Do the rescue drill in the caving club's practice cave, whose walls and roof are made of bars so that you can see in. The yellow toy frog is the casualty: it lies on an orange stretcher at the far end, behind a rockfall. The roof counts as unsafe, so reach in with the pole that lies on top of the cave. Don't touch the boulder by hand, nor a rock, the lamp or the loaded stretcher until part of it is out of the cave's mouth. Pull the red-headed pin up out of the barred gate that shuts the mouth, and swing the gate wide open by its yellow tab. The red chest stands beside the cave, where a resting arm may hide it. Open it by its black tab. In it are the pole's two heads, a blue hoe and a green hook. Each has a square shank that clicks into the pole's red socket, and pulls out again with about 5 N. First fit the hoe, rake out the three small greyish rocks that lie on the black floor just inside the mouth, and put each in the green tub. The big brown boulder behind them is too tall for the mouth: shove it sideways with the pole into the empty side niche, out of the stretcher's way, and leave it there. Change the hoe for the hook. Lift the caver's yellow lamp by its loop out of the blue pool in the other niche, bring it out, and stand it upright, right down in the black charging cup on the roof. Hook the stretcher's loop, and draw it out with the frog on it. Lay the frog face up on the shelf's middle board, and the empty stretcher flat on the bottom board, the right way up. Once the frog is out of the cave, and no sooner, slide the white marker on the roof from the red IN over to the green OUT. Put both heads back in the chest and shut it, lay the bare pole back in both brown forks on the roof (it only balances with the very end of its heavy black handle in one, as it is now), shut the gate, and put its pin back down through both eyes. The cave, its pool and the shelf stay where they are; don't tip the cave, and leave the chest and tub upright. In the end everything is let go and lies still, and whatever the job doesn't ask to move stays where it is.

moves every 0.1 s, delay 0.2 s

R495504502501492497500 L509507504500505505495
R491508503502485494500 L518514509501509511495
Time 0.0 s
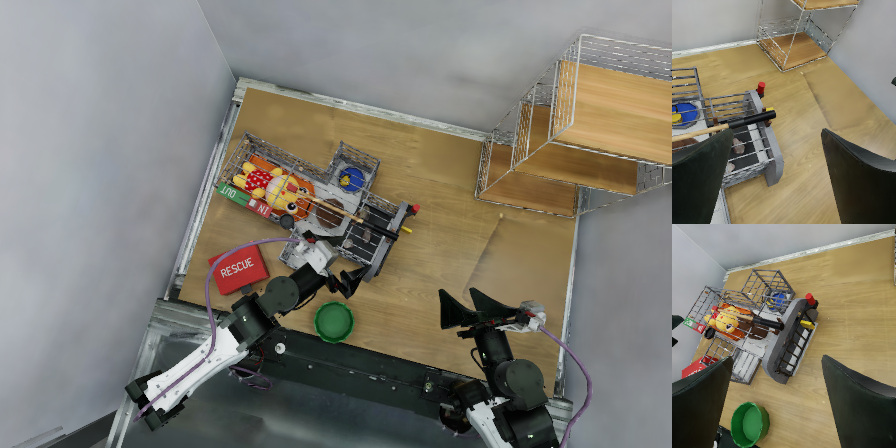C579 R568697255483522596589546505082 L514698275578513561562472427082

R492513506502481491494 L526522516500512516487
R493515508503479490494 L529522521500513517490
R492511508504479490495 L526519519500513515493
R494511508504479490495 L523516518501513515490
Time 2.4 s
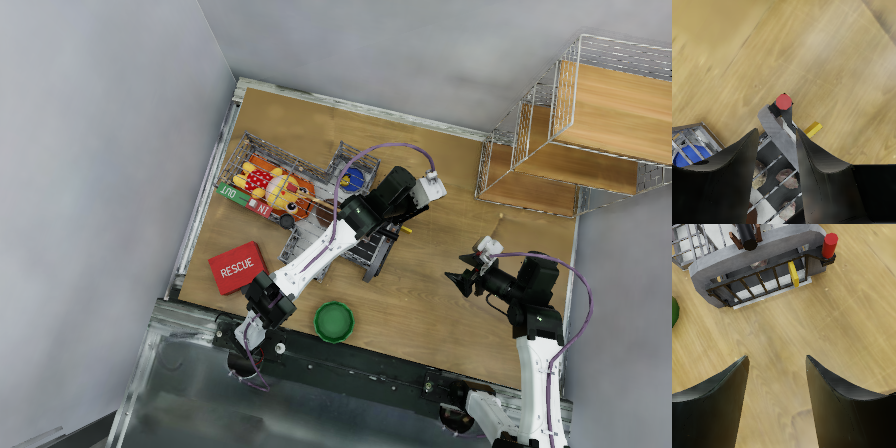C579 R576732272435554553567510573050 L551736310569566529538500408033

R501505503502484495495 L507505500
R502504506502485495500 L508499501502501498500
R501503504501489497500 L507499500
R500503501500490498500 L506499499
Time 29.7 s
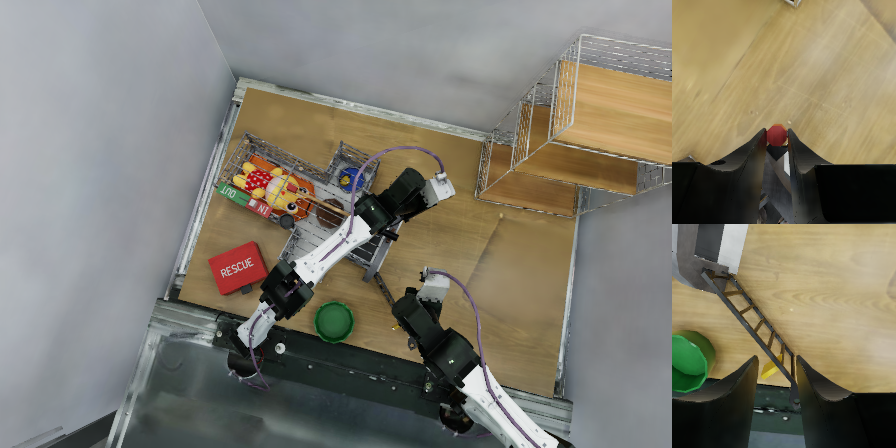C579 R552738246501585553599504491034 L561746314572563528536501407017

R491489521508467506500 L491505493498499504500
R491488521509467507500 L490505493497499505500
R490487522509466507500 L490505493497499505500
R489485522510466507500 L491505493498499504500
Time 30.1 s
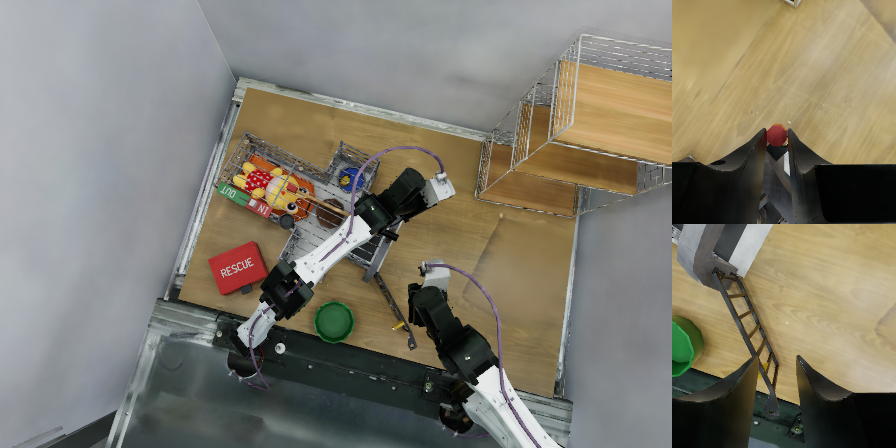C579 R554736251487583554599505516034 L561746314572563528536501407017

R488484523510466508500 L491505493498499504500
R488482524511466508500 L491505493498499505500
R488480526511466508500 L491504493498499505500
R488480526511467508500 L491504493498499505500
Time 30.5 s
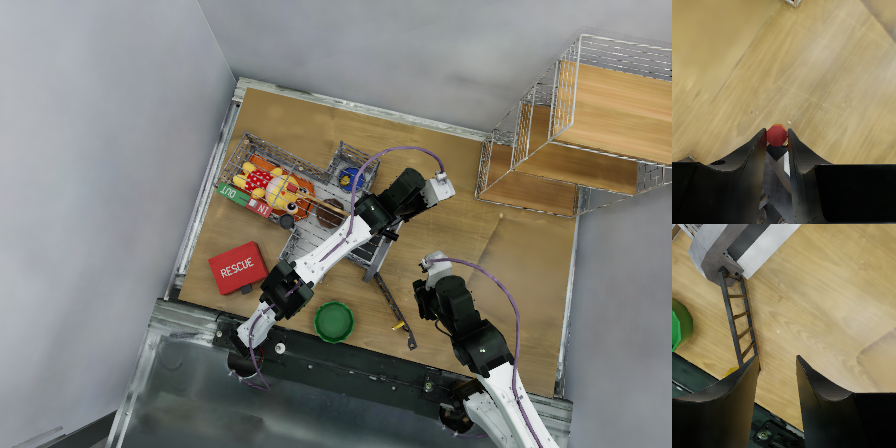C579 R557735255475582552593505536034 L561746314572563528536501407017

R489480526510468508500 L490504493498499504500
R491481523510469508500 L490504493498499504500
R492482521509469508500 L490504493498499505500
R492483520508470508500 L491504493497499505500
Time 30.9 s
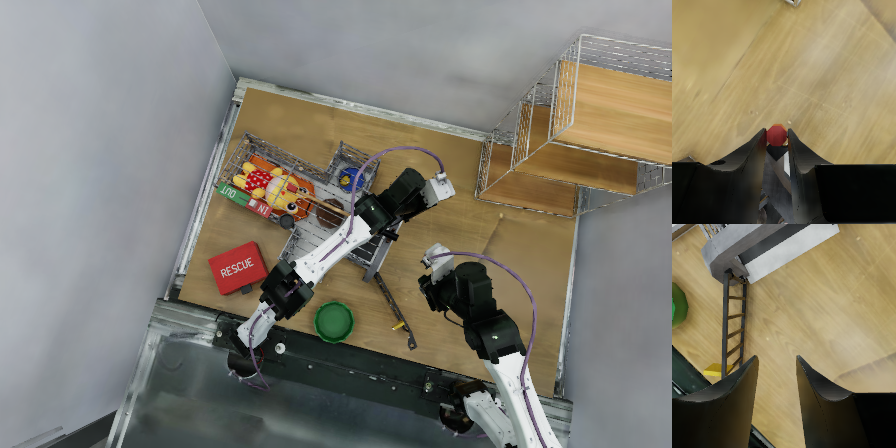C579 R559733261460578547580505560034 L561747314572563528536501407018

R491484518507472509500 L491503493498499505500
R490485516507475509500 L490503493498499504500
R489486512506479508500 L491503493498499504500
R489486510506482508500 L490503493497499505500
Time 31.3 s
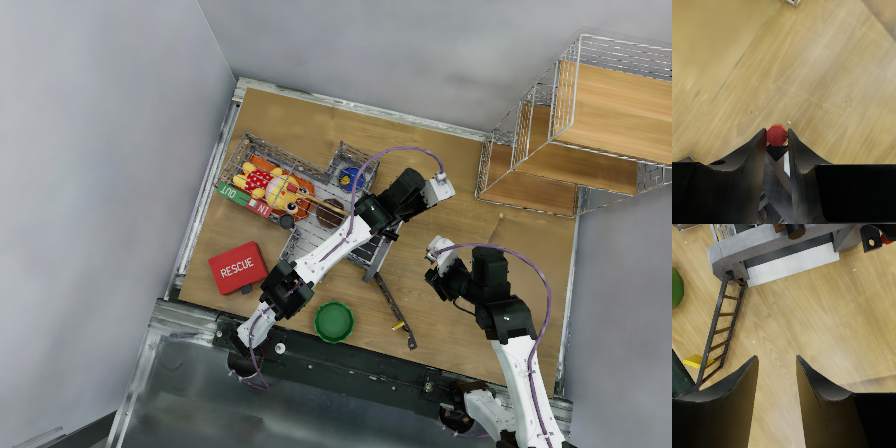C579 R562730267449576541565504576034 L561747314572563528536501407018

R489485511506484507500 L491503493497499505500
R491486511506485507500 L491503493498499504500
R492486512506486507500 L491503492498499504500
R491488510505488507500 L491503492498499504500
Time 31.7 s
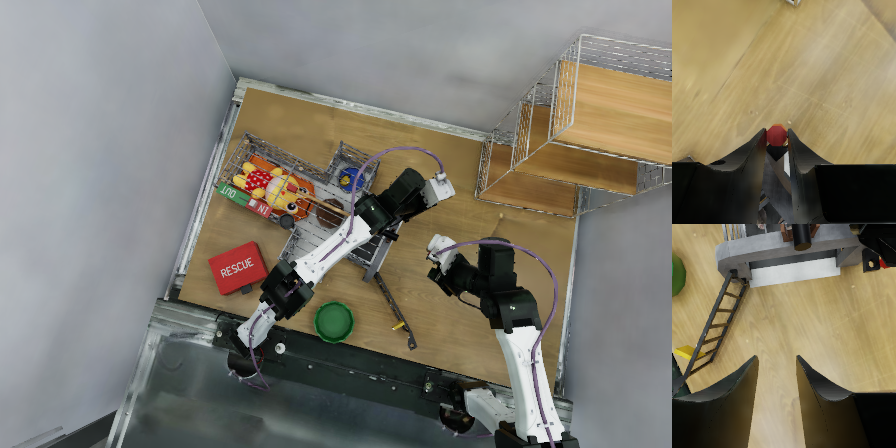C579 R562729269444574536556502583034 L561747314572563528536501407018

R490490508503491508500 L491503493497499505500
R488491506503493508500 L491503493498499505500
R488492506502495508500 L490503493498499504500
R489492506502495508500 L491503493498499504500
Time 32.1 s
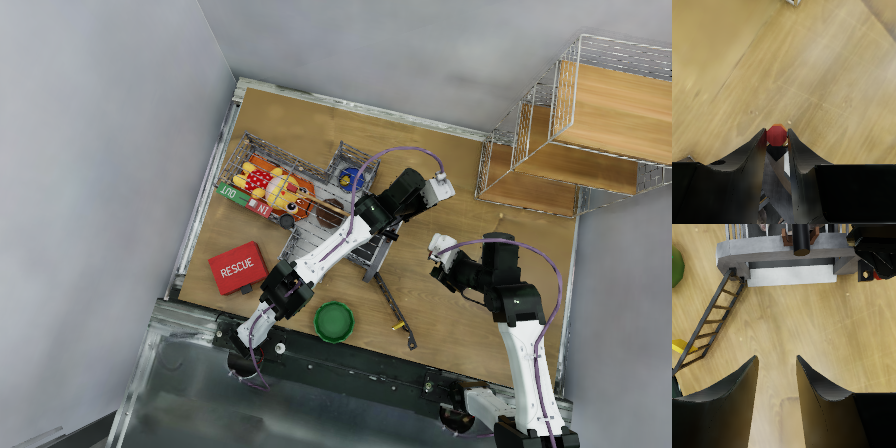C579 R563727270441574533549499587034 L561747314572563528536501407018

R489492506502496508500 L490503493497499505500
R489492506502496508500 L491503493498499504500
R489492507502496508500 L491503493498499504500
R489492507502496508500 L491503493497499505500
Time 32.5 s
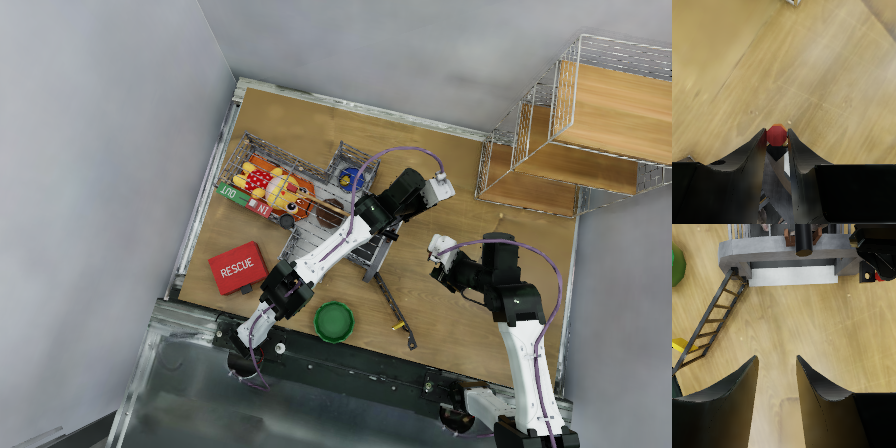C579 R563727270441574533548499588034 L561747314572563528536501407018

R489492507502496508500 L491503493498499505500
R489492507502496508500 L491503493498499504500
R489492507502496508500 L491503493498499504500
R490492506502496507500 L490503493498499505500
R492492505502497506500 L491503493498499505500
R493493504502498504500 L491503493497499505500
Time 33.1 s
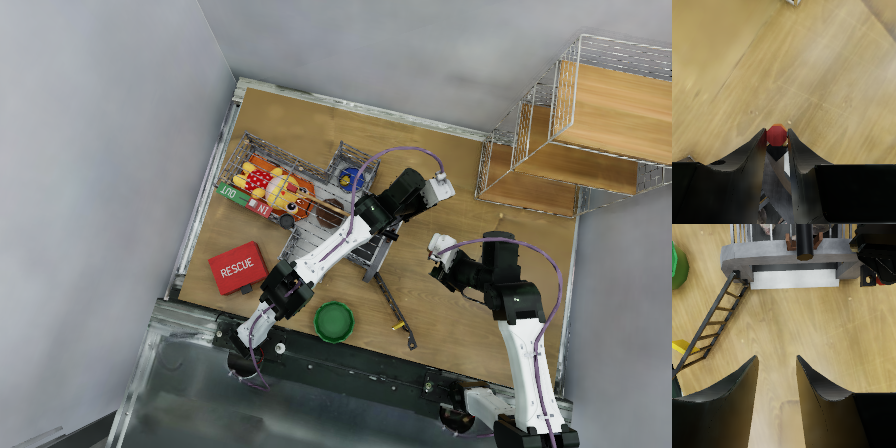C579 R562727271439573532547500588034 L561747314572563528536501407018

R495495503502499503500 L490503493498499504500
R496496502502499503500 L490503493498499504500
R496497502502499503500 L491503493498499504500
R496497502502499503500 L491503493497499505500
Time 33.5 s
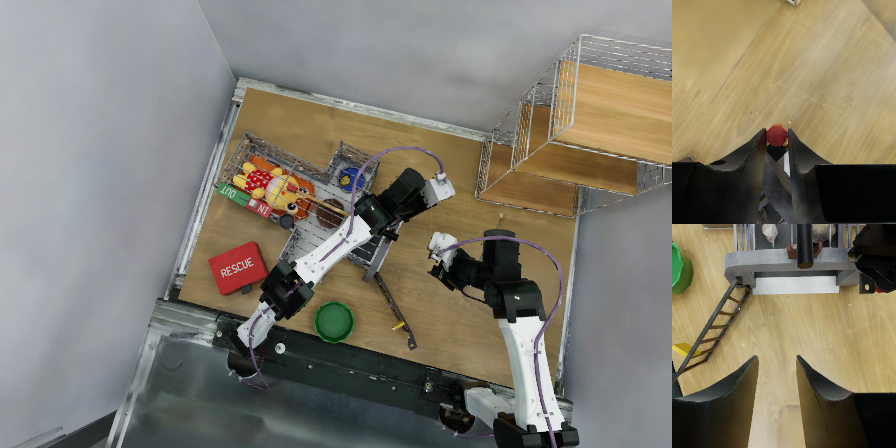C579 R561726271437571532546501589034 L561747314572563528536501407018

R496497502502499502500 L491503493497499505500
R496497502 L491503493498499504500
R497497502 L491503492498499504500
R497497502 L491503493498499504500
R497497502 L491503493497499505500
R497497502 L490503493498499504500
R496497502 L488504490495499507500
R497497502 L484504487493499510500
R497497502 L487497488493499509500
R497498501 L489491490494499509500
R498498501 L492488491495500507500
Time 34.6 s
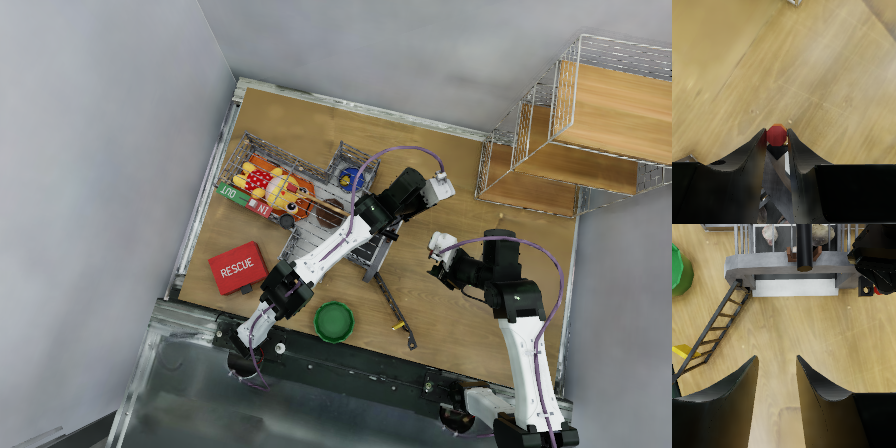C579 R560726272436570532545501589034 L561746314572563529536501407017

R498498501 L495486492496500505500
R498498501 L493491491497500504500
R498498501 L491495489498500503500
R498498501 L491500489498500503500
